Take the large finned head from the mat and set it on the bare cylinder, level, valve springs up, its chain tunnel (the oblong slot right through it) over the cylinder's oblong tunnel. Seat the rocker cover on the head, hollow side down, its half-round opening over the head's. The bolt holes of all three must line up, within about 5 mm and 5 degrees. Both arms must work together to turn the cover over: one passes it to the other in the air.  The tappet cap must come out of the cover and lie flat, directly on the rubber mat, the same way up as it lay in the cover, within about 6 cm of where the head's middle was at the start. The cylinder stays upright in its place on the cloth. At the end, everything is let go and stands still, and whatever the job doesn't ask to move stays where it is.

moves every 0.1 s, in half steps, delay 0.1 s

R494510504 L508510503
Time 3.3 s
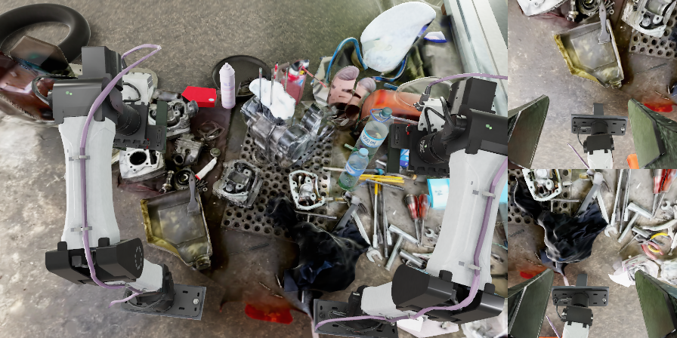C559 R590649339505589546600499490087 L443647353505588547600498492087

R489520509 L515520507500504500500
R477540520502500500461 L529542514502506500500
R466548529506500500461 L544552521508508499500
R470534528512500499476 L539536519512506499500
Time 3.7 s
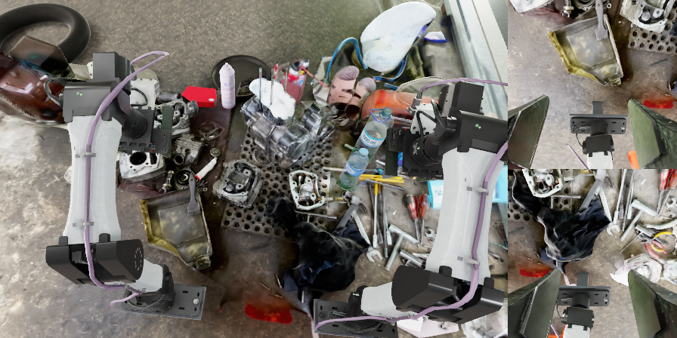C559 R588655340503591542600500492061 L446654353507590542599497489087

R472528534516502497500 L538530525516506501500
R473530538518504497500 L538530533520504501500
R465540541516504497500 L546546533516506501500
R474528534514504499500 L534530528516504501500
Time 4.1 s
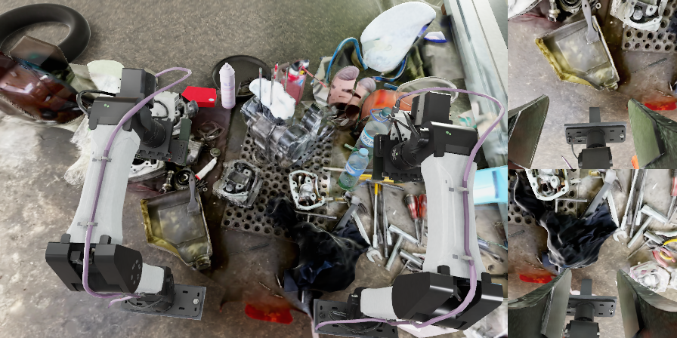C559 R582664344503591542600500494049 L453664355510590542598497483087

R475526538516504499500 L534528532518504499500
R473530540518504499500 L537532535518504499500
R463544543516504499500 L549544535516506499500
R472528534514504499500 L538530529516504499500
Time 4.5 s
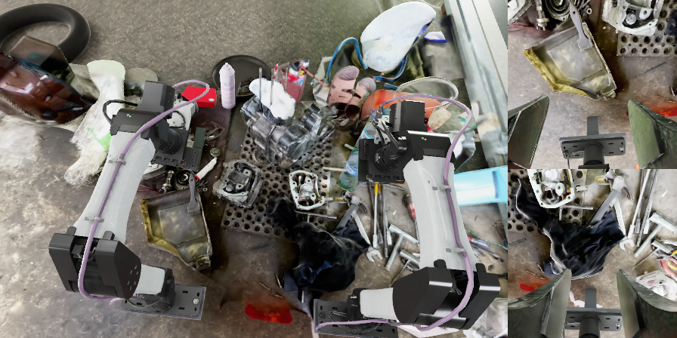C559 R577673348503590543600500495049 L459673358512590542597497477087

R475526540516504499500 L538532533516504499500
R473532544516504499500 L539538537516504499500
R463550545512504499500 L549552537514506499500
R471538538510504499500 L538538533512504499500
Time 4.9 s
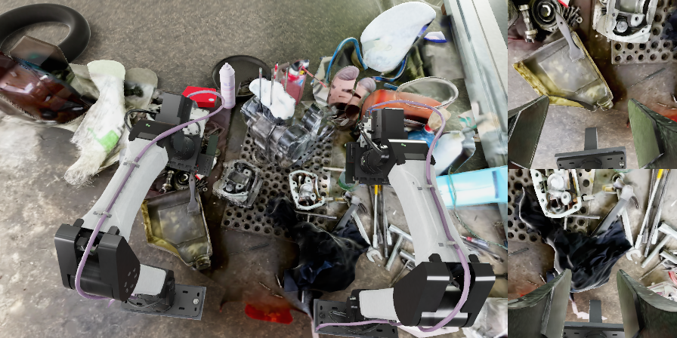C559 R572680352503589546600499495049 L466681360515588544596498472087

R473542542510504499500 L539544537512504499500
R471548544512504499500 L543548539512504499500
R463558545510504501500 L551562538510506499500
R471546538508504501500 L540548533508504499500
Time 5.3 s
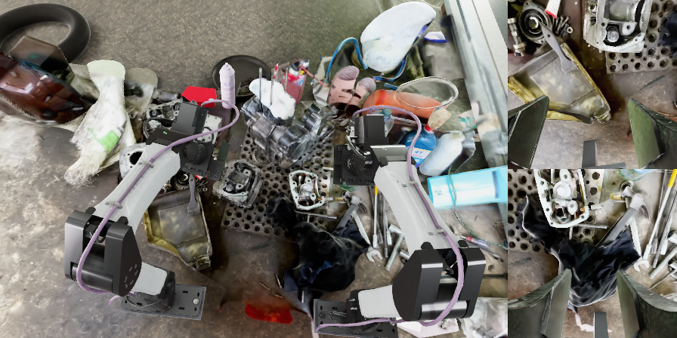C559 R568689356503588548600499496049 L472690363517588545595499467087

R471544542510504501500 L539546537510504497500
R467546546512504499500 L541548539512504497500
R459560547510502499500 L549560541512506497500
R469546536508502499500 L538546531510504499500
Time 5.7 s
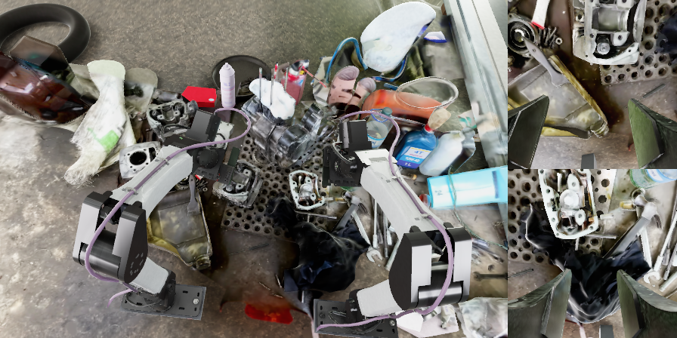C559 R563697360503587549600499496049 L478699366519587545593499463087

R473546538510504501500 L535546536510502497500
R471548544512504501500 L533548542512500497500
R467558546510502501500 L535560544510500497500
R469572546508502499500 L531566538506500500500
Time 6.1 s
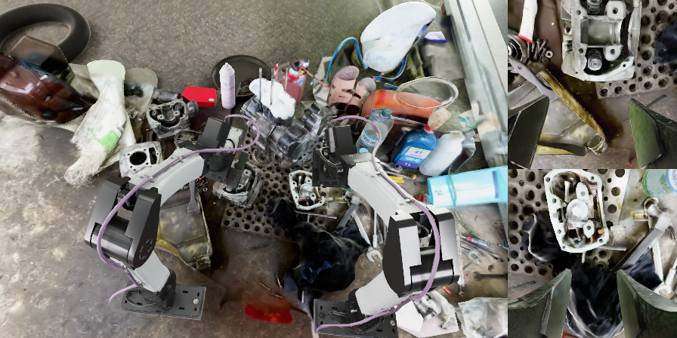C559 R558706365502586550600499497049 L483709369521587546592499460087

R475566546508504501500 L525556536508498497500
R481558543510504501500 L521542537510498497500
R486536535510504501500 L514526529510498497500
R488530529508502501500 L514518525508498497500
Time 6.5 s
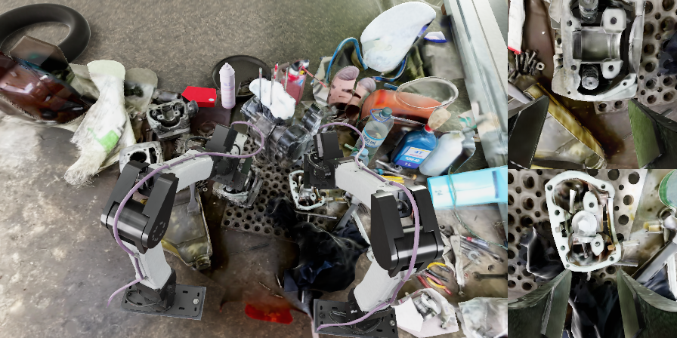C559 R555718369502586550600499497049 L486718373521587545591499459087

R490526527508502499500 L511512519506498500500
R492530523506502500500 L509514515
R493530519 L507514512
R495524516 L507510514
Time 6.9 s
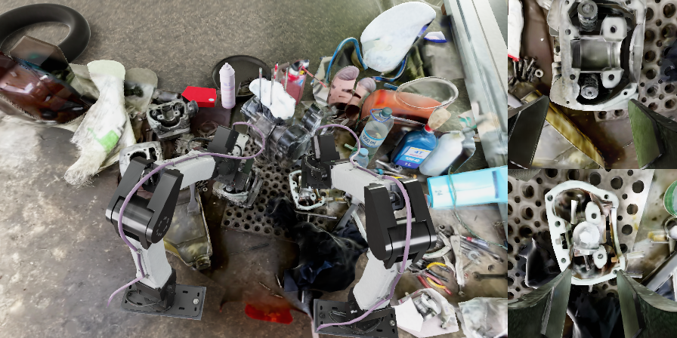C559 R554722372502585552600499497049 L487720374521586546591499459087

R495520512 L507506512
R497520510 L507504510
R497522510 L505504510
R497524510 L505504508
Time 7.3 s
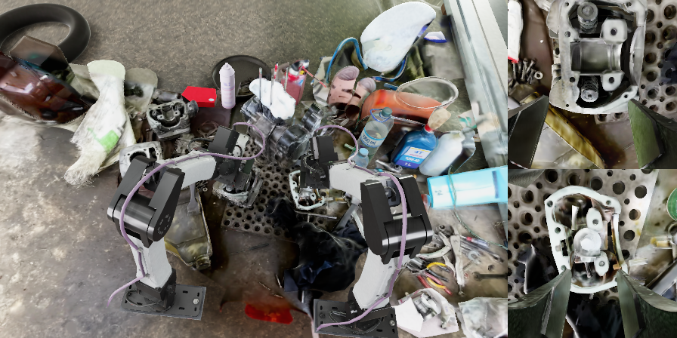C559 R554724374502585553600499497049 L487721375521586547591499459087

R499522508 L505504508
R498514506 L504502506
R498508506 L504500506
R498506504 L502498504
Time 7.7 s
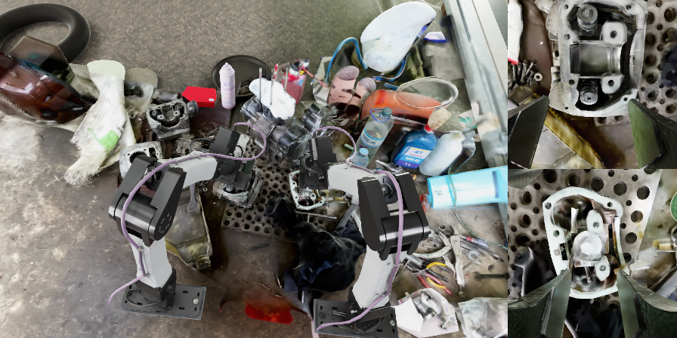C559 R554726375502585553600499497049 L488722376521585548592500460087

R498506502
R498506502
R498506502
R498506500
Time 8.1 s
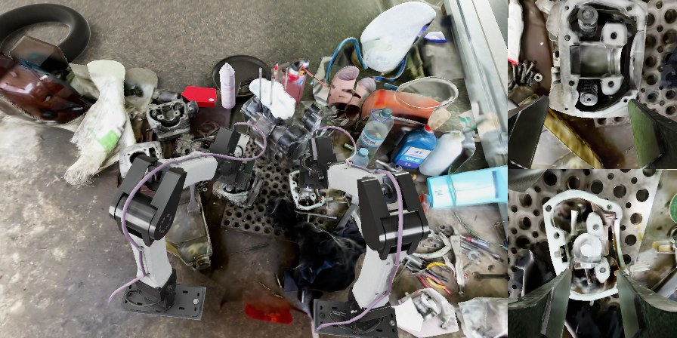C559 R554727375502584554600499497049 L488722376521585548592500460087

hold
hold
hold
hold
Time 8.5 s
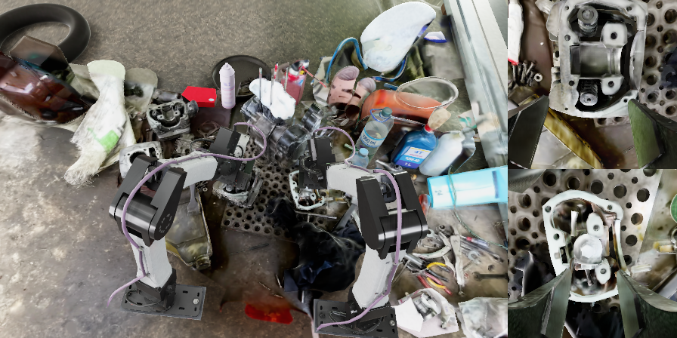C559 R554727375503584554600499496049 L488722376521585548592500460087

hold
R500504504 L502504506500498500500
R499508508 L505508510
R495516518 L507516518500494498500
R494520529500502500500 L508520522502492498500
R492514535 L508520524504494498500
R493502539506502502500 L508516522504496500500
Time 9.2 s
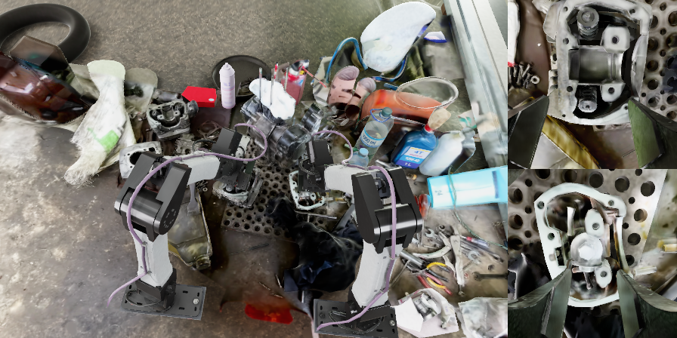C559 R554733375504586550600498496049 L488725377519586547593500462087

R493492537510500503500 L507514520
R494492532510500503500 L507512520
R494494529508500501500 L505512518
R496500524506500502500 L505512516
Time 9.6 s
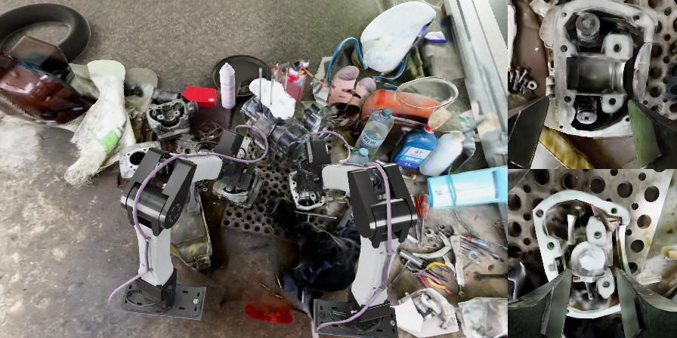C559 R553735377504586551600498495049 L489729379519586548593500463087

R495502520506500502500 L505512516
R495502520506500502500 L505512516
R495502520506500502500 L505514516
R497506516 L505516516
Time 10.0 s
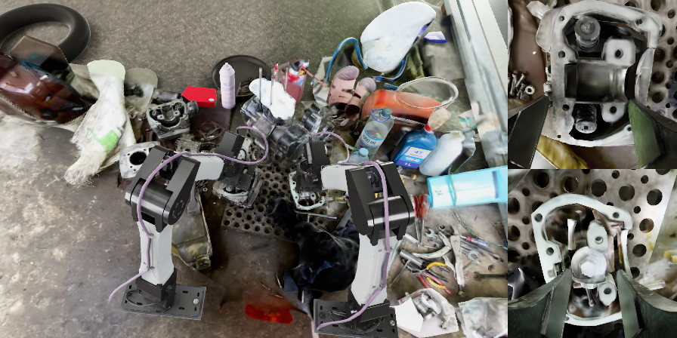C559 R553737378504585552600499495049 L490732380519586548593500463087

R497510514 L505518518
R499510512 L505518518
R499514510 L505520518
R499514508 L503518516
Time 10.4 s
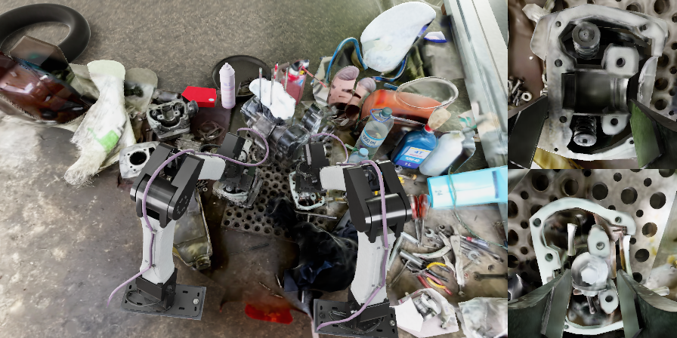C559 R553739378504585553600499495049 L490735381519586548593500463087

R498512506 L503516514
R500510504 L503518510
R500508502 L503516510
R500508502 L501516508
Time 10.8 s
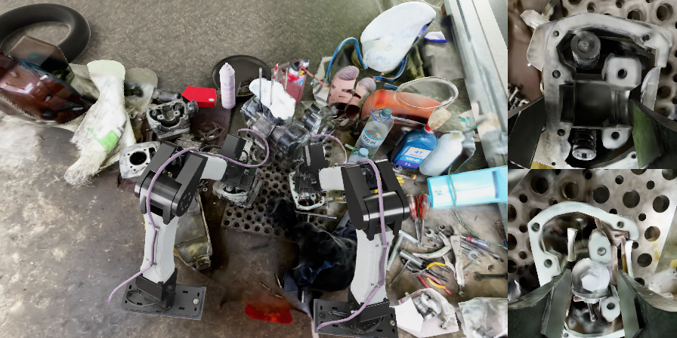C559 R553741379503585553600499495049 L491738383519585549593501463087

R500506500 L501514508
R500504500 L502516506
R500504498 L502514502
R500504498 L502512502
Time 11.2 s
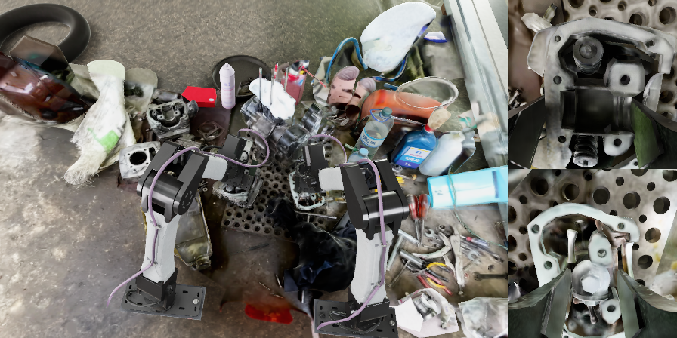C559 R553741380503584554600499495049 L491738384518585550593501464087

R502504498 L502512502
R502504498 L502512502
R500504498 L502512502
R500504498 L502512502
R500504498 L502512502
R500504498 L502512502
R500504498 L502512502
R500504498 L502512502
R500504498 L502512502
R500504498 L502512502
R500504498 L502512502
R500504498498500500460 L502512502498500498460
R500504498498500500460 L502512502498500498460
R498502498498500502462 L494510502500498500460
R498504496498500502462 L496510502500498500460
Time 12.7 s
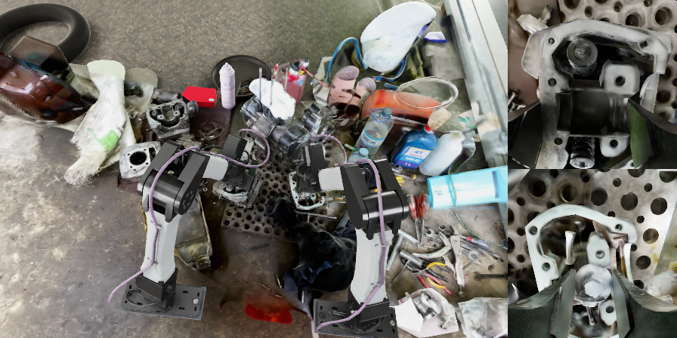C559 R553741380504584554600498495038 L492739384519585549593500463079

R498504496498500502462 L498510500500498500460
R498502496 L498510500
R498502498 L496510502
R498504496 L494510502
R498502496 L496510502
R498502496 L496510502
R498504496 L496510502
R498504496 L496510502
R498502496 L496510502
R498502496 L496510502
R498502496 L494510502
R498502496 L496510502
R498502496 L496510502
R498502496 L496510502
R498502496 L494504502
R498502496 L496498502
R498498496 L496480504
R498494498 L496462504
R498482498 L490438507
R498472498 L486414507500496498490
R498456496 L476386508500492498490
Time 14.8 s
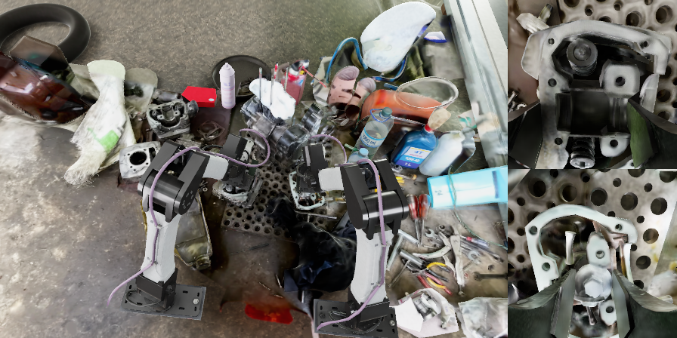C559 R553741380504584554600498495038 L491739383519586548593500463079

R498438496 L465360513506486496490
R496438498 L471362518510488495490
R492422503 L460334531520482493490
R492426505 L480338550529486488490
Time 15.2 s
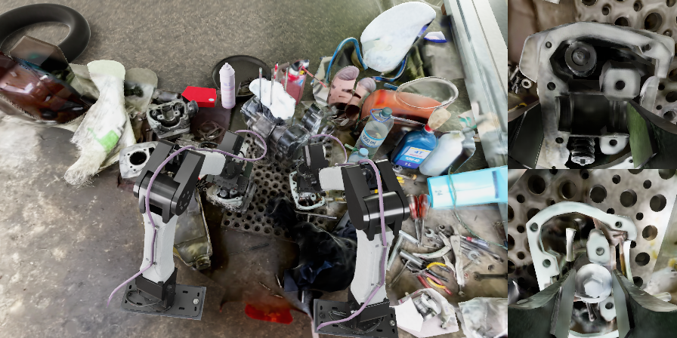C559 R553740379505585553600498494038 L485738377512592536594501467079

R492430505 L497338564537490485490
R494440506 L514344577545494483490
R495444508 L520350577545496485490
R493444513506498504490 L520354577543496485490
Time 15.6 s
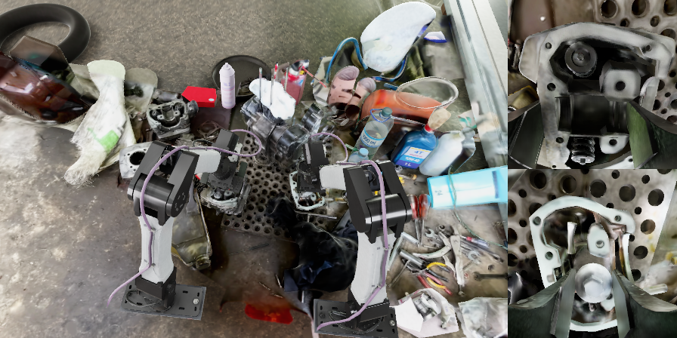C559 R553738378505586551600498494038 L481736375509594533596501471079

R493444513506498504490 L520354577543496483490
R493446517508498503490 L519358575543498485490
R493456521510498503490 L519368571541498485490
R491456515508498501490 L496360560537490487490
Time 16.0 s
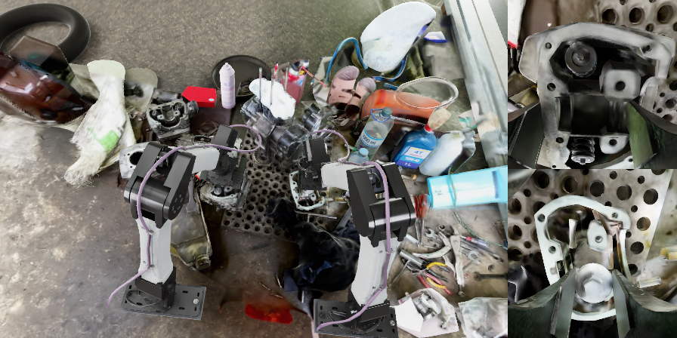C559 R553733378505586552600498494038 L482730378510592537596501472079

R476466500 L470370552529480488490
R459468491498500500490 L443386542521472490490
R461476491 L444416532516476495490
R451486489 L438438535512472497490
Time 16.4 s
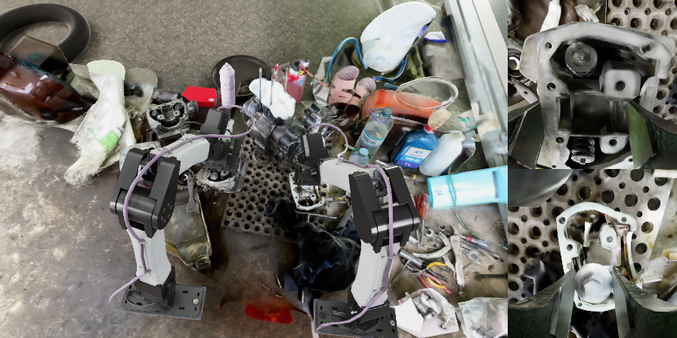C559 R548727379502585553600499497038 L477716385510588547598499481079

R447496486498506498490 L441448538512468495490
R451500487500506496490 L453448541514472493490
R441504490500506496490 L450446556518470493490
R439512492500508496490 L443448566520466495490
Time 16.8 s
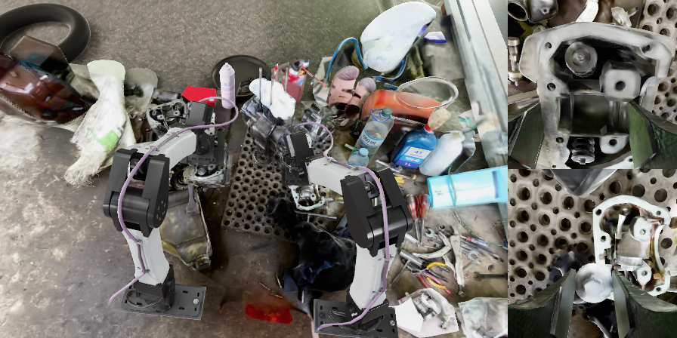C559 R537725377500585553600501499038 L466713387502589546600500497079

R450516496500510496490 L449454566520468495490
R444532496498510494490 L442468564518470497490
R445550494493510492490 L438484559514472497490
R453556493491510491490 L447496550510476497490
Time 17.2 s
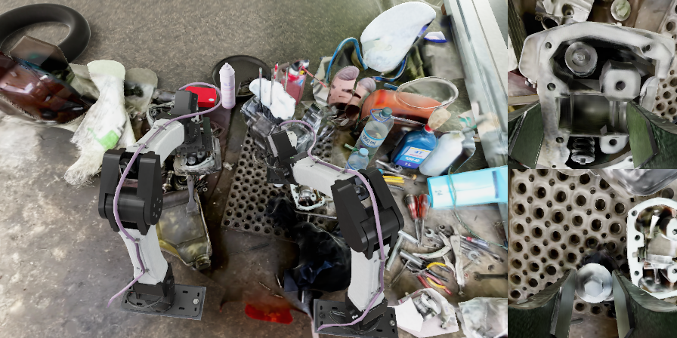C559 R525721377498583555600503499038 L456707393495586551599498513079

R450558496493510490490 L445506542508482499490
R448558502495510490490 L443506542508486499490
R454556505497510490490 L453500541510492499490
R452564503497508490490 L455496543514496499490
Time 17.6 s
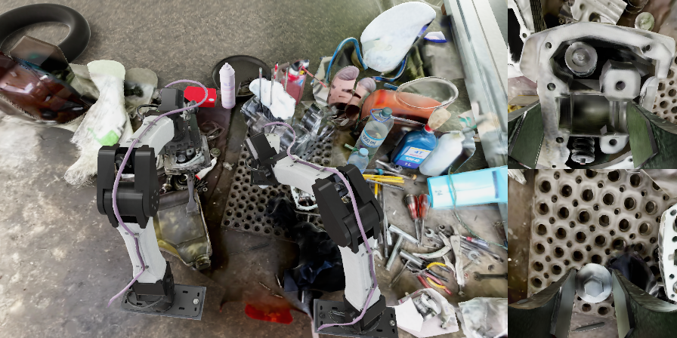C559 R512725377498584554600503499038 L447709395490587548597498524079

R452570505497508488490 L459494545516502499490
R464568507497508488490 L473492544516506499490
R472576504497508488490 L477492546516508499490
R482582501495508488490 L481492545518510499490
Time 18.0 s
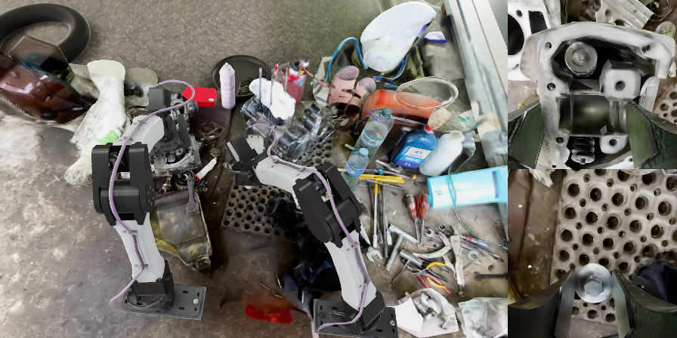C559 R501729378498584555600503499038 L438711395487588546596499529079

R494574504497508490490 L491488547518510499490
R504580502497508490490 L493486547520510499490
R512580499497508490490 L495486546520510499490
R510578503499506490490 L497488548520510497490
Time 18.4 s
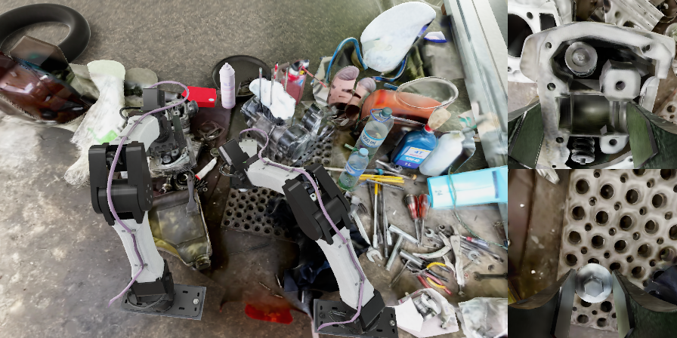C559 R498735379500584554600502498038 L435711395487588545596500529079

R508576505501506492490 L497488548520510499490
R507566508504504494490 L499488548520510499490
R505558510506504496490 L501486548520510499490
R507558508506504496490 L503486548520508499490
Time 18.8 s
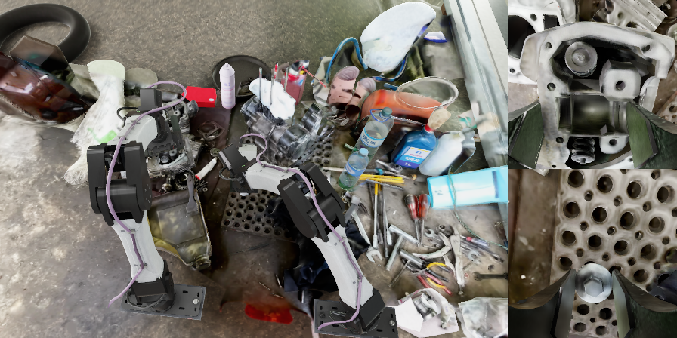C559 R498740378501585552600500497038 L434711395487588545596499529079

R508556505504504494490 L505486548520508499490
R512560501501504492490 L505486548520508499490
R514564499499504492490 L505486548520508499490
R514560499501504492490 L505486546520508499490
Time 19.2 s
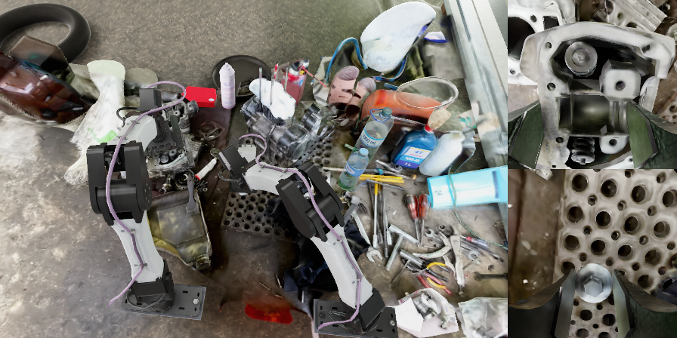C559 R498742379501585553600501497038 L434711395488588546596499528079

R514558501501504492490 L503484542518506499490
R514554501502504494490 L500484534516504499490
R514552501501504492490 L500484526512502499490
R514550499501504492490 L499488518508500499490
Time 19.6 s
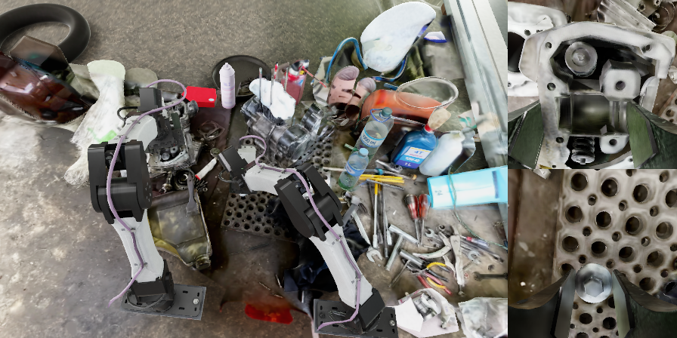C559 R497743379500585553600501497038 L434711399490586550597497525079

R516550499501504492490 L499492510
R516550499501504492490 L498496504
R514550499501504492490
R516544497499504492490
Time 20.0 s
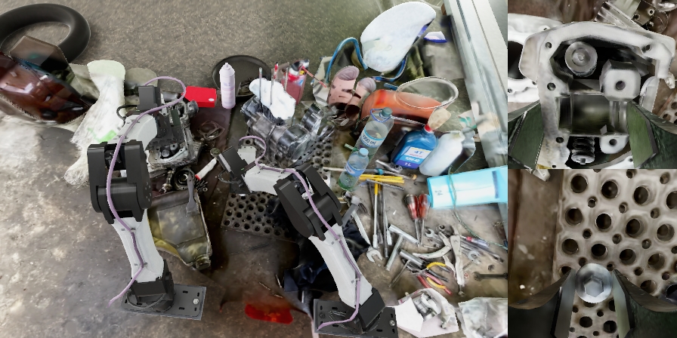C559 R498745379501584554600501497038 L434710401490584553597496524079

R512528495
R506510498
R506506498
R506508496
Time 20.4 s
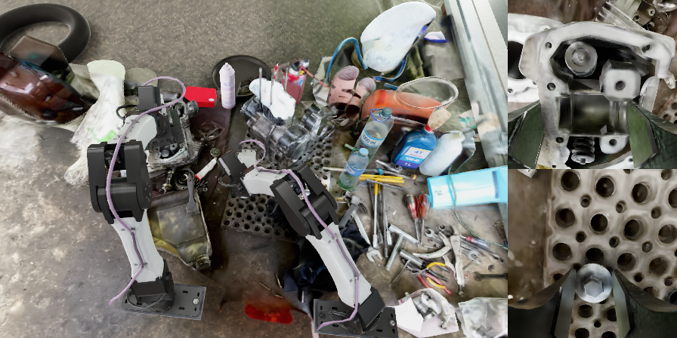C559 R499748380504584555600498495038 L434710401490584553597496525079

R506508494
R506506494
R506506494
R504506494
R506504496
R504504496
R504506494
R504504494
R504504496498500500518 L494502498
R504504496498500500518 L488502499
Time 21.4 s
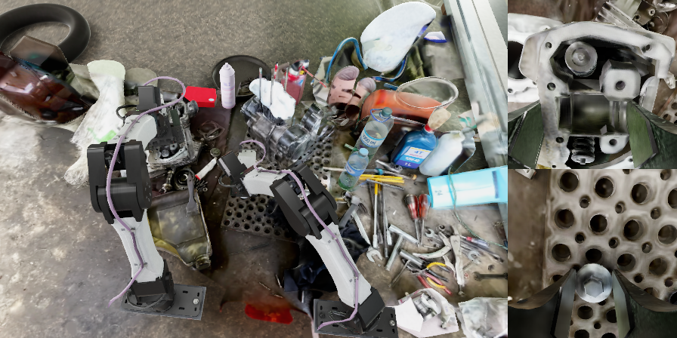C559 R499749380504583555600498495039 L434710401490584553597496525079

R504504496498500500517 L472502496496498500490
R492504497 L456502495494498498490
R490498497496496504500 L439502492490498499490
R490492497496498504500 L429502487488498499490
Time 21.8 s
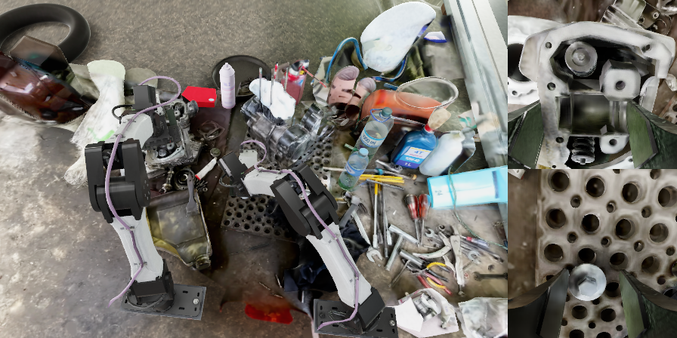C559 R501749379507583555600496494054 L430710402491585552596495526079

R490472497496498504500 L428504479484500499490
R490452497496496504500 L434508475482502497490
R496424496498496504500 L446512472480504495490
R504396498498494504500 L458516469479506493490
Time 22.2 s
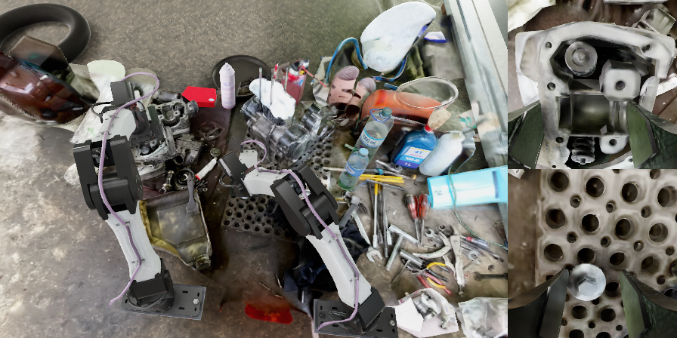C559 R501749379507584555600495494055 L416709403487586550595496531079

R500396502500496506500 L484516469481508493490
R517388511506492506481 L496516468483510493490
R537392511508490503481 L502516470483508491490
R543406509508490501488 L504514474485508491490
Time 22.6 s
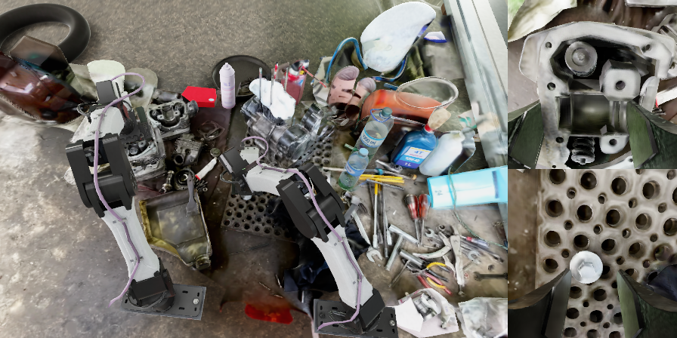C559 R503741376508585552600494495043 L408710402487587547595497531079

R551414516510488499500 L506516475487508491490
R557420518514484499500 L502516474489506493490
R566426519516480499500 L498516472490506495490
R540428529516484503500 L500514474490504495490
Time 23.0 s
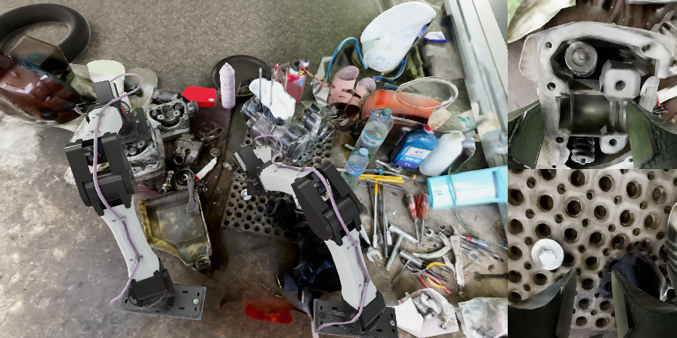C559 R516737373511585551599488498037 L407711402489588547595496530079

R535426538520482505500 L502516476490504495490
R539428537524480504500 L504518478489504493490
R552432528522480500500 L505518480489506493490
R539430537522482502500 L507514479491506493490
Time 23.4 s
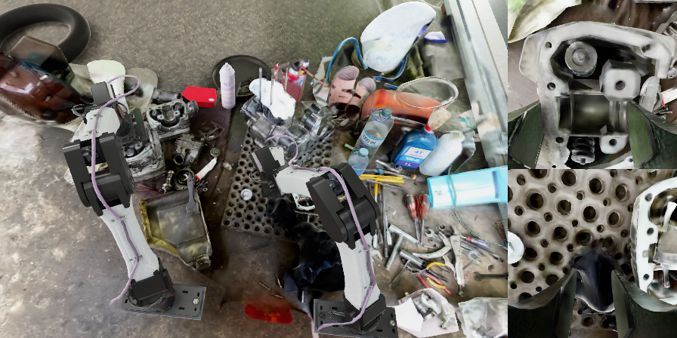C559 R527736372512585552599484504037 L405712401489588546595497530079

R529430546524484504500 L507510479492506495490
R519434543524484504500 L509506479492504495490
R519438537522484504500 L511506481492504495490
R515438537522486504500 L511506481492504495490
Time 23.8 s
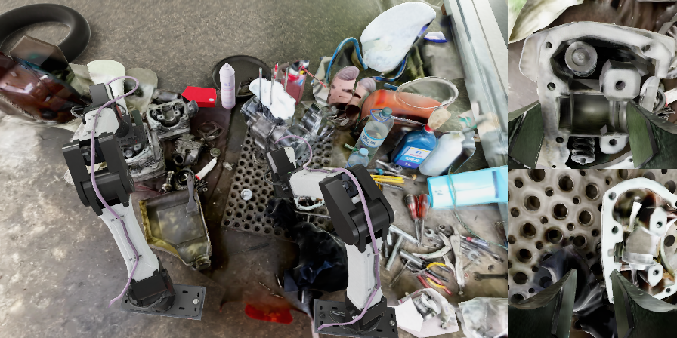C559 R536735372512583554598480508037 L404713401489588545595497530079

R509438539523488506500 L511506481492504495490
R501438540521488507500 L511506481492504495490
R497438540521490509500 L509506481494504494490
R499440538521490509500 L507506483494502494490
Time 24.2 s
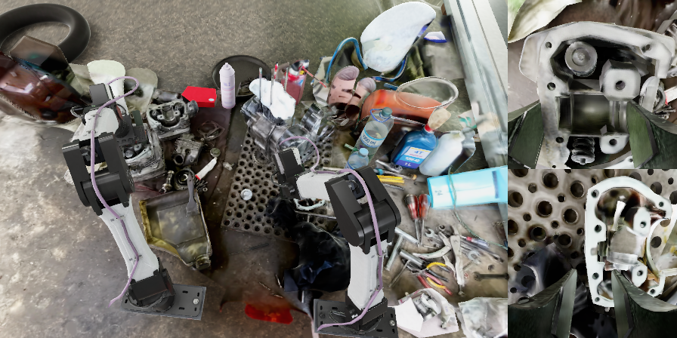C559 R541734372512582556597478510037 L405713401490589545596496528079

R501440536521490507500 L505506488496500496490
R501440536521490507500 L503504492
R497440538521492507500 L504502496
R491440539519492509500 L502502496
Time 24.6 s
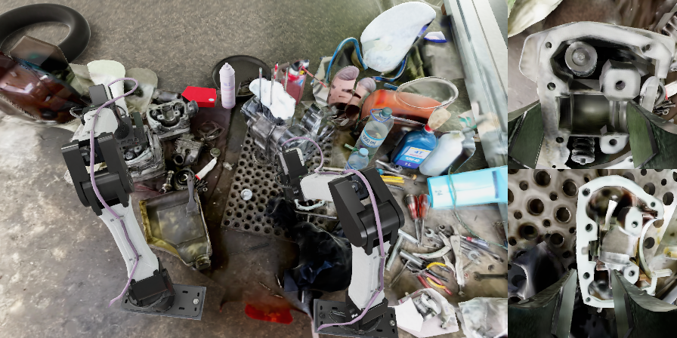C559 R543734372512582557597477512037 L405714399492590543596495528079

R487440539519494509500
R485442537519494511500
R485442537519494511500
R485440537519494509500
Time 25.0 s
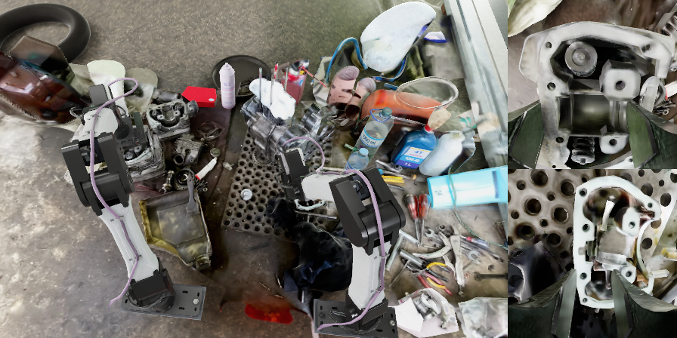C559 R544734372512581557597477513037 L405714399492590543596495528079

R486448533517496509500
R490464525512496505500
R493484515506498504500 L502502498
R497494508
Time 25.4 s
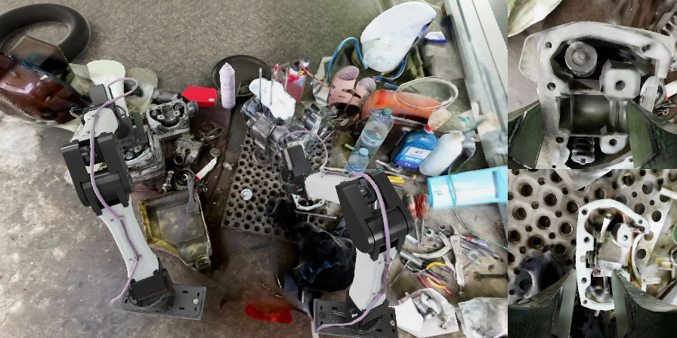C559 R542728376508577563597480513037 L405714399492590543596495528079

R496496506 L502502498
R498496506
R498496506
R498496506
R498498504
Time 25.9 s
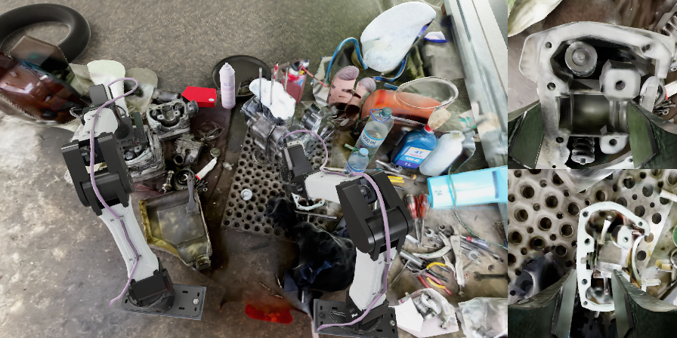C559 R542727376507577563597480514037 L405714399492590543596495528079

hold
hold
hold
R498508500500502500493 L502502496
R498514500500502500493 L502504496
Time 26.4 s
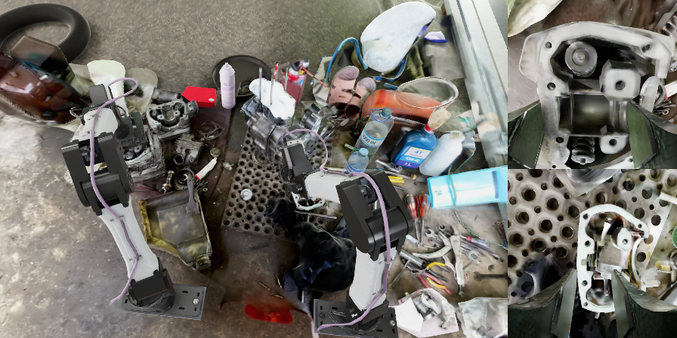C559 R542727377507577564597480513036 L405714399492590543596495528079

R496528498500502500495 L502506496
R494540496 L500504498
R495550492 L498504502
R499560488494504496500 L496506504
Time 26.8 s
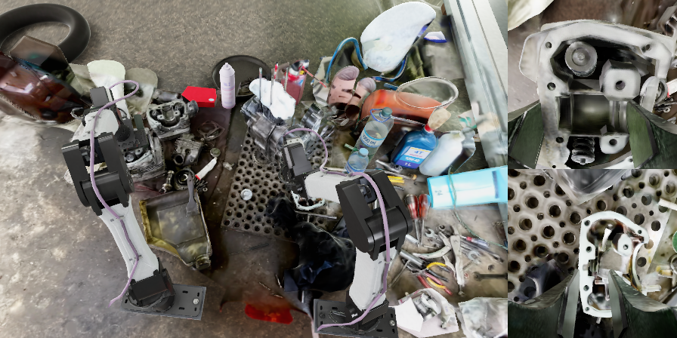C559 R541727379506575566597481513031 L406716398493591541596495528079

R501560484492504497500 L496508506
R501556482492504497500 L495508508506500504490
R501552482494504496500 L495508510506500504490
R501550482494504496500 L495512510506500504490
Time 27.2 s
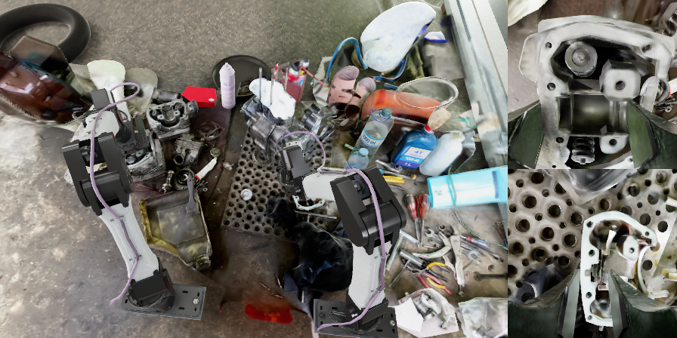C559 R541731379506575565597481513031 L406717397493591541596495528079

R501550480494504496500 L495514508
R500552478494502496500 L494518506
R500554476494502494500 L496518506
R500556474492502495500 L496518504
